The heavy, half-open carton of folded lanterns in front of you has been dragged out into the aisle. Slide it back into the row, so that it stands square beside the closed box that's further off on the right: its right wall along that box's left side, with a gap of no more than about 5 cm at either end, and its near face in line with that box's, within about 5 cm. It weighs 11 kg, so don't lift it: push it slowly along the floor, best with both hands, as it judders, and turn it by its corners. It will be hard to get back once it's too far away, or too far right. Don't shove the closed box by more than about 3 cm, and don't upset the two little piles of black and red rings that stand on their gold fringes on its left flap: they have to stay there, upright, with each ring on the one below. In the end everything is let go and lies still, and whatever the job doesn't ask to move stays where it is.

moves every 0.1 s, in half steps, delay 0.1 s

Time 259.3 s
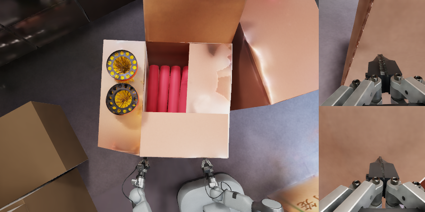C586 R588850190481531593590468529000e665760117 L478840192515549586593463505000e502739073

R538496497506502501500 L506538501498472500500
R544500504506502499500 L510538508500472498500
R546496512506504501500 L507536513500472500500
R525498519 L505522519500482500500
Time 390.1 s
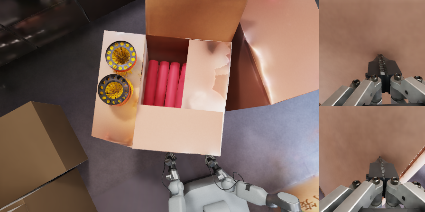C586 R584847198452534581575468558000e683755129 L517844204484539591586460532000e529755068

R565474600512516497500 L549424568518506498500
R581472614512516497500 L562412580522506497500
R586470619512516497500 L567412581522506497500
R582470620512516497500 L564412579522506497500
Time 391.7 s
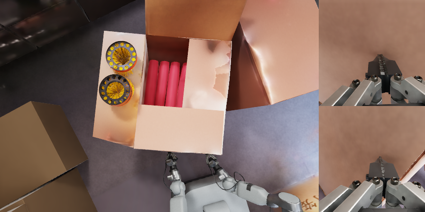C586 R586847198451534581574467558000e684754129 L518844203482539591585460534000e530755068

hold
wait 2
R499502494 L499506494
R497504488 L497512488
R499504486 L496516484
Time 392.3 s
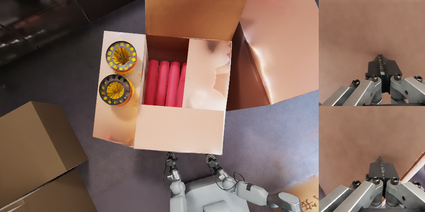C586 R586847198452534581574467558000e684755128 L518845203482538591586460533000e530755068

R499506486 L500514484
R499506486 L503514485
R497506486 L503514487
R499506488 L501514485
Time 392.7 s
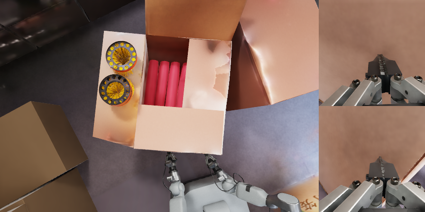C586 R585848195452534581574468558000e683755127 L517846201482538591586460533000e530755067

R500504490 L502510489
R501502494 L502508493
L503504497
L503504497
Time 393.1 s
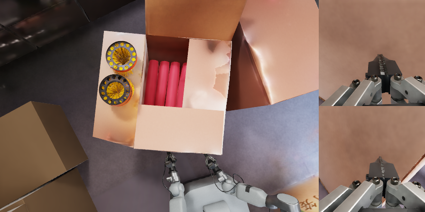C586 R585848194452534581574467558000e683755127 L517848199482538591585460534000e530755067

L503504497
L503504497
L503502497
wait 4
R501496514 L504490518
R503490530 L506482535
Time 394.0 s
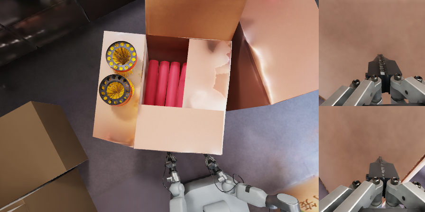C586 R585848194451534580574468559000e683755127 L517848200482539590585460534000e530755067

R506490534 L511476537
R509490529 L512478526502504501500
R509494519 L512486516
R509494522 L510486516
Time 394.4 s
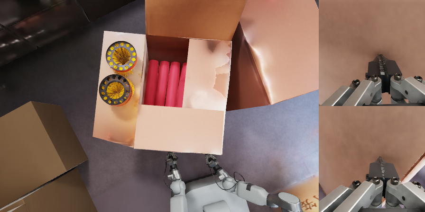C586 R586847199451534580574467559000e684754129 L519844205483538591586460533000e530755069

R518490539502504500500 L517474527506502499500
R529484555506508499500 L524460540510504498500
R539478569508512498500 L532446550514506497500
R550474587510514498500 L539434561518508498500
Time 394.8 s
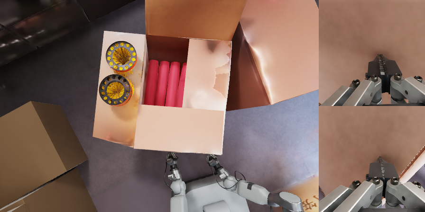C586 R587847200451534580574468559000e685754130 L519844205482539590585460534000e530755069

R563472602512516497500 L552422570520508497500
R579470615512516497500 L564412579522508497500
R584468620512516497500 L569412582522506497500
R577466617512516497500 L563412582522506497500
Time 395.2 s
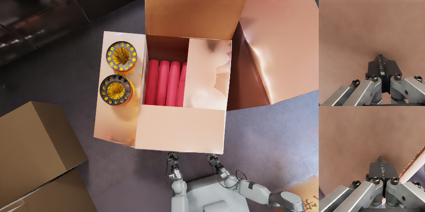C586 R590847202450534579573467560000e686753130 L522844205481539590585459535000e531756069

R500500500500500500500 L500500500500500500500
R500500500 L500500500500500500500
R499498504 L497492505
R499500504 L495494503
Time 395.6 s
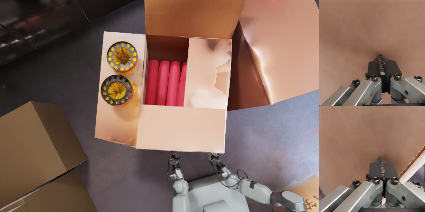C586 R590847202450534580573467560000e687753131 L523843205481538591584459535000e532756069

R499500504 L497494505
R499498504 L497494505
R499498504 L497494505
R499498504 L497494505
R499498504 L497494505
R500500498 L495502497
R498504492 L494506491
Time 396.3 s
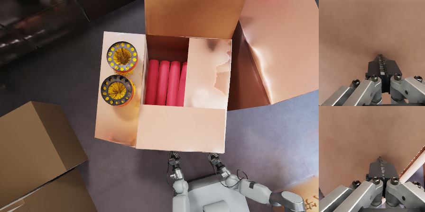C586 R590847202451534580573467559000e687753130 L523843205482537591585459534000e532756069

R497504488 L493512487
R496506484 L496516484
R498508484 L498518484
R498508482 L500518484
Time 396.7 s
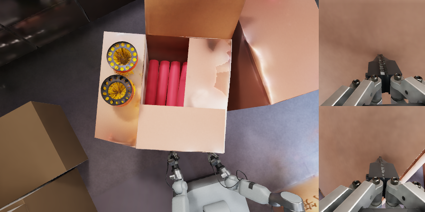C586 R589847201451533580574467559000e686753130 L522844204482536591585459533000e532756069

R500508484 L500520482
R499508486 L501516485
R500506490 L502512489
R500504492 L502508493
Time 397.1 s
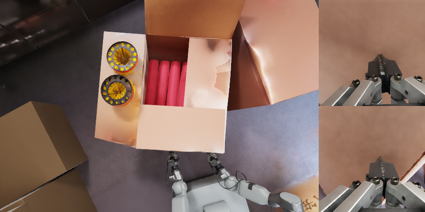C586 R589848199451534580574467559000e685754129 L521845203482536591585459533000e532756068

R501502494 L504508493
R501502494 L502508493
R501502496 L501504496
hold
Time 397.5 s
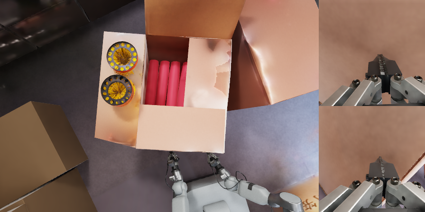C586 R589848199451534580573467559000e685754129 L521846202482537591585459534000e532756068

hold
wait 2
R499496506 L500498510
R497490513 L500496518
R500490518498498500500 L504488524499500502500
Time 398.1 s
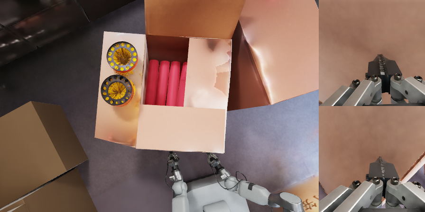C586 R589848199450534580573467560000e686754129 L521846203481537591584459534000e532756069

R505492521 L509486520
R509494522 L513482520
R507494521 L510482518
R517486537502504501500 L514472525504504499500
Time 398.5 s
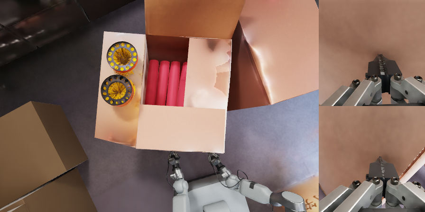C586 R590847202449535579572467561000e687753131 L522844205480539590585460536000e532756069

R528482555506508501500 L523460536510506500500
R538476571508512500500 L530446548514506499500
R548470589512516497500 L539432559518508498500
R561468603512516497500 L549422568520506497500
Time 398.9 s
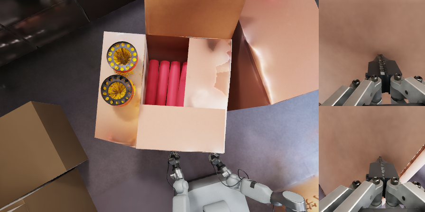C586 R590847202449535579572468561000e688752131 L522844205481539590585460535000e532756069

R575466618514518497500 L562412578522506497500
R575466616512518497500 L560414578522508497500
R571464615512516497500 L557414577522508497500
R500500500500500500500 L500500500500500500500
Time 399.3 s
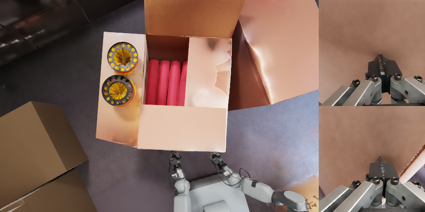C586 R592847204448535578571467562000e689752132 L525844206480538590584460536000e533756069

R500500500 L500500500
R499498504 L506486515
L504494507
R499500504
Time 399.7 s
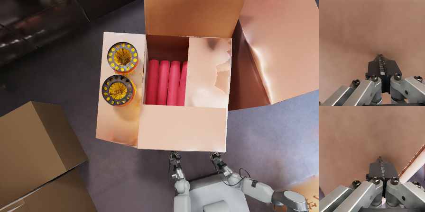C586 R592847204448534579572467561000e689752132 L524844205480539590584460537000e533756069

R499500504
R499500504
R499498504
R499498504
R500502498 L501506494
R498504492 L499510488
R497506488 L496514484
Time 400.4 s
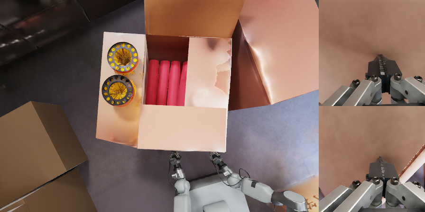C586 R592847204449534579572467561000e689752132 L524844205480539590584460536000e533756069

R497506486 L496514484
R497506486 L496512484
R497506486 L497512486
R496506484 L496512484
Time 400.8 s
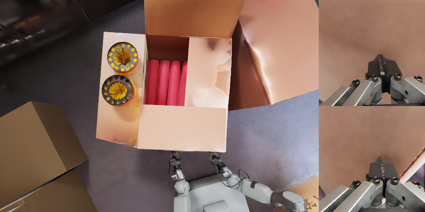C586 R592848202449534579572467561000e688753131 L524847203480539590584460536000e533757069

R497504488 L495508489
R498502492 L496506493
L497502497
L497500497
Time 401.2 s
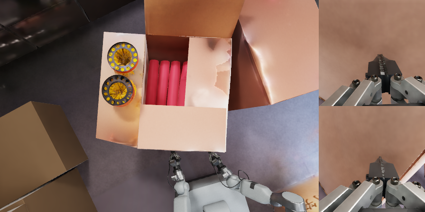C586 R592848200449534579572467561000e688753130 L524848202480539590584460536000e533757068

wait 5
R496494507 L495492514
R491490514 L492484529
R499490521 L497478532502500501500
R508492523499500502500 L506478525505502503500
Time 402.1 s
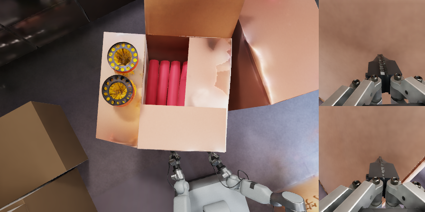C586 R590847201448534579572467561000e688752131 L523846205480539590584460536000e533757069

R513494521 L512484518
R514494523 L514486517
R519488539504506499500 L520476524504502499500
R532484556507510496500 L528466532508506498500
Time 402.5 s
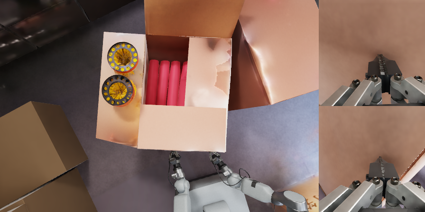C586 R592847204448534578572468562000e689752132 L523844206479538590584461537000e533757070

R544480572509512496500 L535454545512508497500
R557474591510516498500 L544440555516508496500
R558472595510518498500 L546438557516508496500
R561470599512518497500 L547434559516510496500
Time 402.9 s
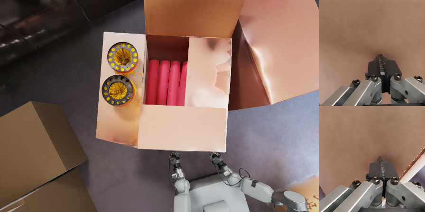C586 R592847204448534578571468562000e689752132 L523844206479538590584460537000e533757070

R563470600512518497500 L549436558516508496500
R565470602512518497500 L551436560516508498500
R568470603512518497500 L554436561516508498500
R570470605512516497500 L556436561518508498500
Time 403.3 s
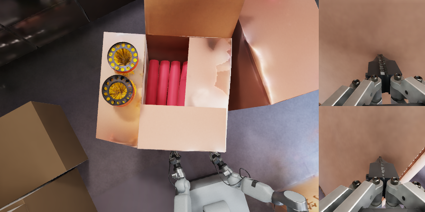C586 R592847204447534578571468562000e689752132 L524844206478539590584461538000e533757070

R571470607511516495500 L558436560518508496500
R500500500500500500500 L500500500500500500500
R500500500
R499498506 L497494503
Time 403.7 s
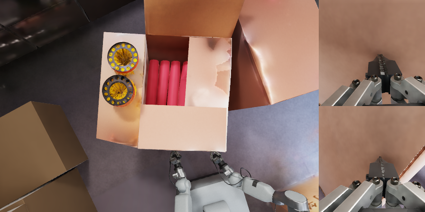C586 R593847204447534578571468563000e690751132 L524844206478538590583460538000e534757070

R501498506 L497494503
R499498504 L497494503
R499498504 L497496505
R499498504 L499496504
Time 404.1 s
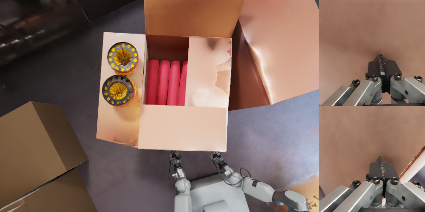C586 R593847204447534578571468563000e690751132 L524844206478538590584460537000e534757070

R499498504 L499496504
R500502498 L497502497
R498504492 L496508491
R497504488 L497512488
R499508486 L499516486
R499508488 L501516485
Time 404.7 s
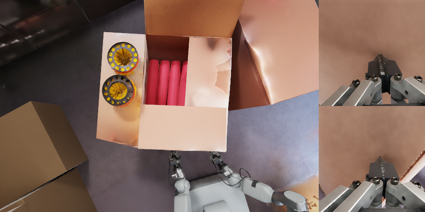C586 R592847203447534578571468562000e689752132 L523844205478537590584460537000e534757070

R499508488 L503514485
R501508487 L503516485
R502506489 L504512489
R502504493 L502508493
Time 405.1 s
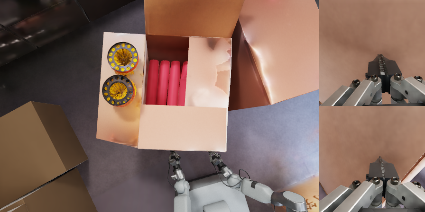C586 R592848201447534578571468562000e689752131 L523846203478537590584460537000e534757069

R501502498 L503504495
L503504497
L503504497
L503504497
L501502498
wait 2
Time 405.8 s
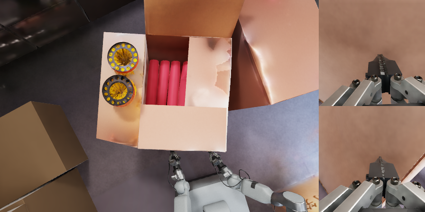C586 R592848201447534578571468562000e689752131 L523847203478537590584460537000e534757069

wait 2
R499496506 L505496511
R497492515 L509492520
R503490520502502500500 L514484525
R508490523500504500500 L515480521500506500500
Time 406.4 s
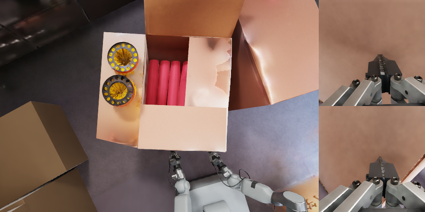C586 R592847202447534578571467562000e689752131 L524846205478538590584460538000e534757070

R509494519 L514482517
R507492521 L506482517
R519488539504506499500 L514474523504502501500
R531482554508510498500 L520462534510504500500
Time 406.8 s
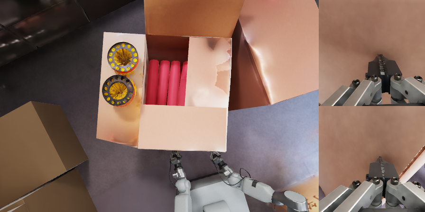C586 R593847204448535578572468562000e690751132 L525844206479539590584461537000e534757070

R542476572510514498500 L529450544514506497500
R554470590512518497500 L538438555516508496500
R558468595512518497500 L539434559516508498500
R561466599512520497500 L541432560518508498500
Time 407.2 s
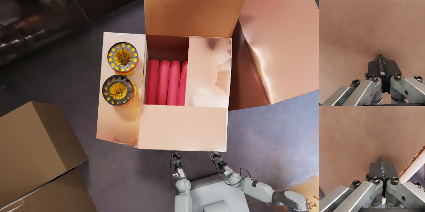C586 R593847204448534578571467562000e690751132 L525844206479539590584460537000e534757070

R563466600512520497500 L543432560518508498500
R565466602512518497500 L545432561516506498500
R563466600512516499500 L543432560516506498500
R561466599512516499500 L541432560516506498500
R561466599512516499500 L541434560516506498500
